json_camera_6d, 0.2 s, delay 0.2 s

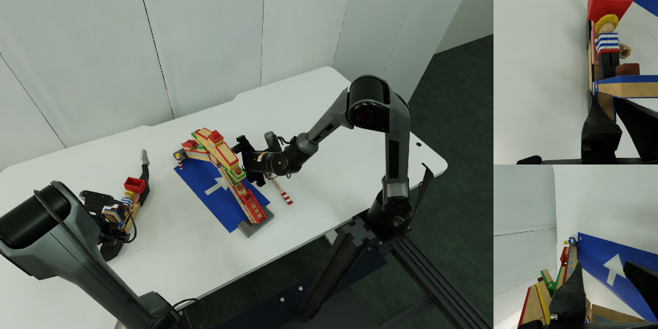R -26 -12 934, -58 -4 82, 39 86 32, 73. L -366 183 812, 8 25 97, 98 15 -12, 31. Camera 804, 0 -63 -78
{"right": {"position": [-0.026, -0.012, 0.934], "rotation": [0.718, -0.505, 0.480, 0.392, 0.862, 0.320], "gripper": 0.073}, "left": {"position": [-0.366, 0.183, 0.812], "rotation": [0.178, -0.957, 0.229, 0.981, 0.153, -0.123], "gripper": 0.031}}

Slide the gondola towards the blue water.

{"right": {"position": [-0.026, -0.013, 0.933], "rotation": [0.717, -0.505, 0.480, 0.393, 0.862, 0.320], "gripper": 0.074}, "left": {"position": [-0.364, 0.191, 0.818], "rotation": [0.174, -0.956, 0.235, 0.980, 0.146, -0.132], "gripper": 0.049}}
